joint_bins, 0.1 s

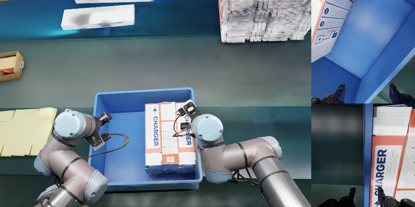R joints 104 -109 131 -136 -94 11, 384 -94 233, 42 2 -91, -5 100 0, 42. L joints 56 -126 133 -113 -76 -66, 366 295 258, 37 4 -93, -54 82 -18, 77. Camera -7 -14 1160, 46 8 -88, 3 -100 -8

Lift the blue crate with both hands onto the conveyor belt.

128 128 128 128 128 128 121 133 128 132 121 126 157 224
